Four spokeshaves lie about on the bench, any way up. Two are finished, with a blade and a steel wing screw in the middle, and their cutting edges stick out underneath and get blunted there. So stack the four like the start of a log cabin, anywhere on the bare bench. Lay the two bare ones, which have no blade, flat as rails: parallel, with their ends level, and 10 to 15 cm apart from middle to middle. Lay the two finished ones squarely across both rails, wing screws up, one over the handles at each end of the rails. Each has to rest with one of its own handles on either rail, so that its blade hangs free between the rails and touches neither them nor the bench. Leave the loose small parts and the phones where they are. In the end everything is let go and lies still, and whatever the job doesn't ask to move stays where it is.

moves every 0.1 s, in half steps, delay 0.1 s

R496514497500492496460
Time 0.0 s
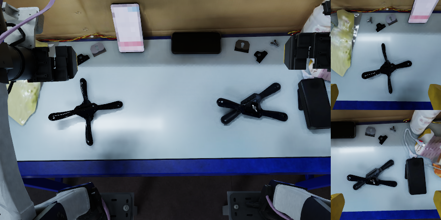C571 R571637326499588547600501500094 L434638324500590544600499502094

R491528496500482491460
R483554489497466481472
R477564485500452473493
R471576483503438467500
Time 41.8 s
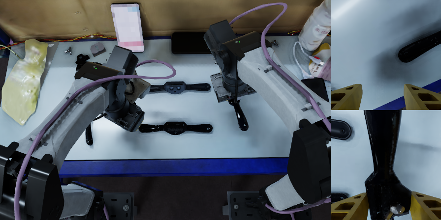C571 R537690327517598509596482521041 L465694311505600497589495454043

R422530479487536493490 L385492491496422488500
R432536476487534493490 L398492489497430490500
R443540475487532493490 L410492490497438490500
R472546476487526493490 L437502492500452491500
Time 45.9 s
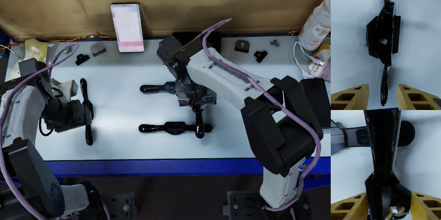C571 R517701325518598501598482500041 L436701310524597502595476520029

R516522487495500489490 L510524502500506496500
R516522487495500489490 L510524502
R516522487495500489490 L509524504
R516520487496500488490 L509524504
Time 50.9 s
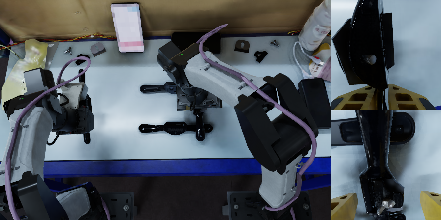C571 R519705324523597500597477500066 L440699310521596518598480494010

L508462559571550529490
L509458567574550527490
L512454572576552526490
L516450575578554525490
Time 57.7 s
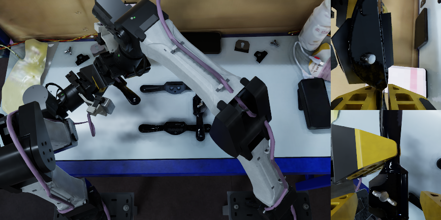C571 R463672329459591492577539550066 L458677340572503569515597480010

R496502505505504502500
R495498507505506502500
R496500506505506502500
R500500504504504500500
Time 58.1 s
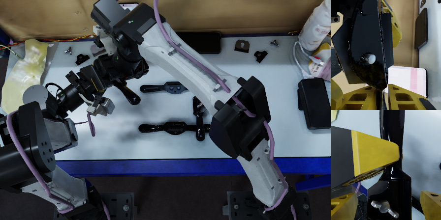C571 R461674329458590492577540550066 L458677340572503569515597480010

R503498505504504500500
R504492507504504500500
R505492506504504500500
R505492504504504500500
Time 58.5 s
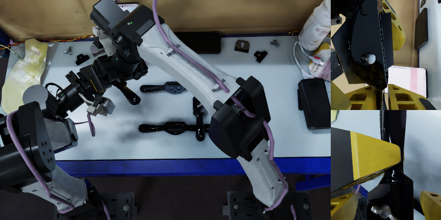C571 R461675329458590492577540550066 L458677340572503569515597480010

R505492504504504500500
R505492506504504500500
R506492504504504500500
R506492504504504500500
R506492504504504500500
R507490505504504500500
R505488504504504500500
R505488504504504500500
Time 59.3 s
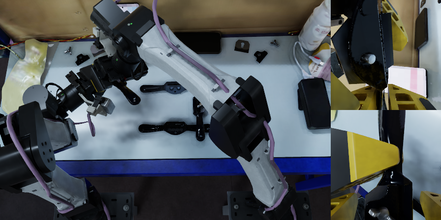C571 R461675329458591492577540550066 L458677340572503569515597480010

R505488504
R505488504
R504488503
R504486503
R504488503
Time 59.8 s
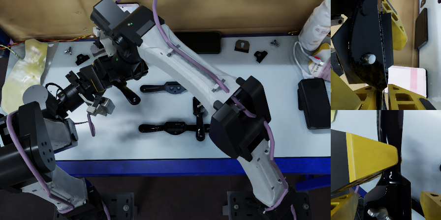C571 R461675329458591493577539550066 L458677340572503569515597480010

R504490503
R503492501
R503492501
R503492501
R503492501
R503492501
R503494501
R501496502
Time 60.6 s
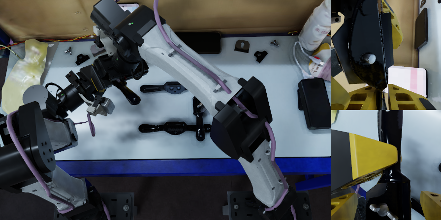C571 R462674329458591495577539550066 L458677340572503569515597480010

R501500502500500500460
R501502502500500500460
R500502500500500500460
R499502498498500501461
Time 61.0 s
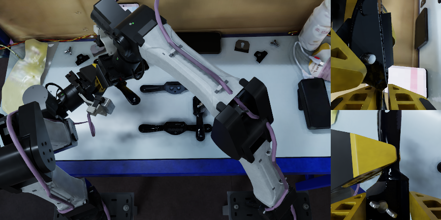C571 R462674330458591495578538550040 L457677340572503569514597480010

R500502500498500501461
R500502500498500501461
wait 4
L500502500498500501534
L500502500498500501534
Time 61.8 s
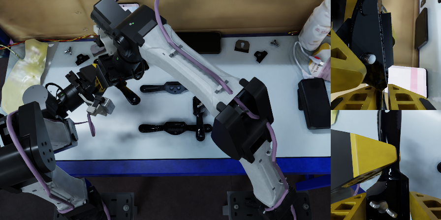C571 R462674329458591495578538550040 L457677340572503569514597481014

L500502500498500501526
R496494500 L499512498
R496494500 L499516498493500499500
R496494500 L501516497492500497500
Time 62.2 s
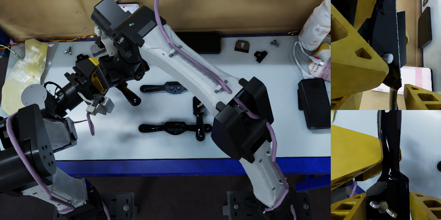C571 R462674329459591495578538550040 L457675340572502569513598483043

R496494502 L499516498492500497500
R496494502 L497516495492500497500
R496494500 L493516490492500497500
R496494500 L486516485493500499500
R496494500 L479516477492502497500
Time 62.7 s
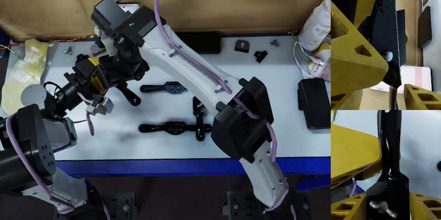C571 R462674329459591495578538550040 L457675340572502569513598483043

R504504500504508500490 L478518471492502497500
R513514498511514499490 L479520463491504496500
R532530497518528495490 L482520460491504496500
R542536499529540494490 L479518459492506497500
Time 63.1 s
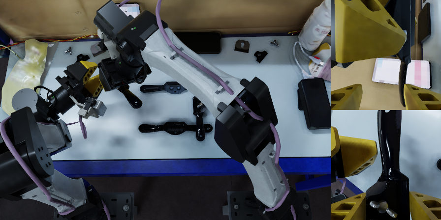C571 R464678328461592496581537547040 L452674338571502571513598484043

R545536509541550497490 L484518463492506497500
R543534518551558499490 L486520469492506497500
R542538530555564499490 L503526487490506494500
R543540536557568498490 L513530504490506494500
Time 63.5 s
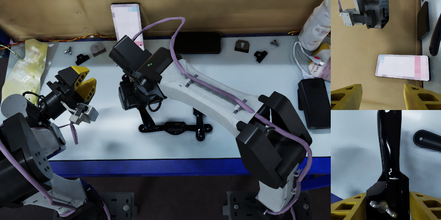C571 R475689321470594513591525533040 L447673334571502571512598485043

R540538543555566499490 L519530515490504494500
R538532544554562500490 L518528522490502494500
R523522545548552502490 L511522521491500496500
R511514544542542503490 L506522520490498494500
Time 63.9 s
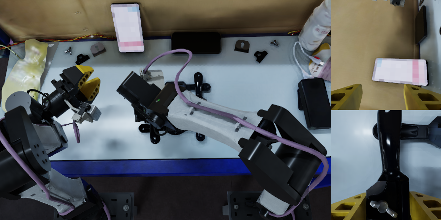C571 R483700320483592536598514512040 L450675336573502568512598485043

R499502543534528505490 L503522514490496494500
R497504538525520505490 L501524511487496493500
R502506530519514502490 L501522506488498495500
R505510522514510497490 L500522504488498495500
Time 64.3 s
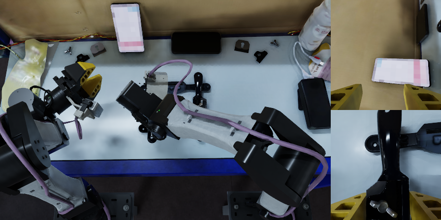C571 R483701323484587547598517502040 L450675338573502568512598485043

R507510519512508494490 L502522504488498495500
R507510519512508494490 L501524502488498495500
R509510518512506492490 L501524502488498495500
R508510516510506493490 L501522502488498495500
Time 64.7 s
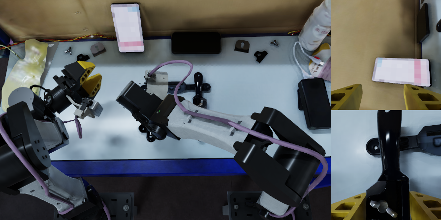C571 R483701323483586549598518501040 L450675338573502568512598485043

R508510516510506493490 L501522502488498495500
R508510516510506493490 L500522500488498495500
R508510516510506493490 L500522500490498494500
R508510516510506493490 L502522499491498496500
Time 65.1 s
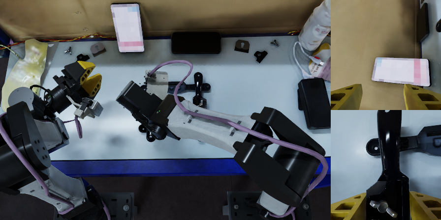C571 R483701323483586549598518501040 L450675339573502568512598485043

R508510516510506493490 L502522499491498496500
R507508514510506493490 L502524499488498495500
R505504511509504495490 L502524499488498495500
R503500505506502499490 L502524499488500495500
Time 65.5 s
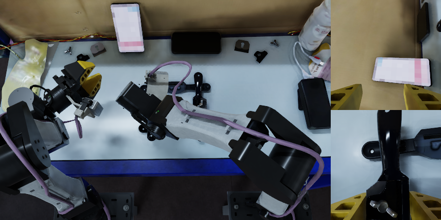C571 R484703325487585551599516500040 L450675339573502569512598485043

R502498504 L502524499488500495500
L502524499488500495500
L502524499488500495500
L502524499488500495500
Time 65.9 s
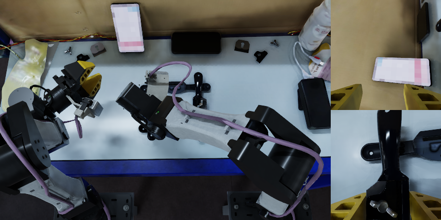C571 R484703325487584552599516499040 L450675339573502569512598485043

L502522499491500496500
L502516499494500496500
L502510499
L502504499
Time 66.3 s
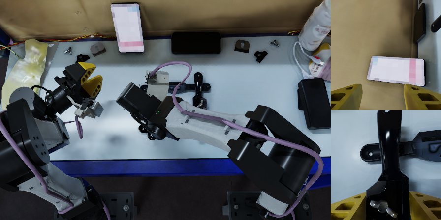C571 R484703325487584553599516499040 L450678339573503568514597481043

hold
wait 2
R495502498500500491490
R492504497499498480490
R490506498499498480490
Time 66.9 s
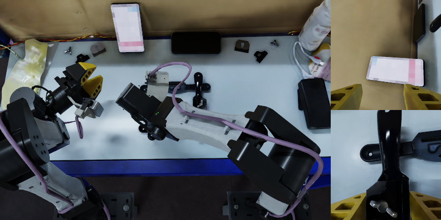C571 R484703325488584553599514500040 L450678339573503568514597481043

R490508498498500474490
R498512496498500470490
R501512497497500472490
R508516498496502479490
